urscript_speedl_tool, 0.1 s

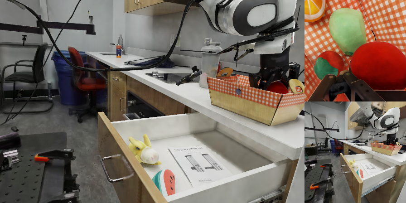R 391 147 616, 30 94 18, 95 -31 7, 69. Camera 207, 2 28 96, 100 -6 0

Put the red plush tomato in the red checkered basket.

speedl(in_tool([0.000, 0.000, 0.000, 0.03, 0.00, -0.04]), a=5)
rq_move(156)
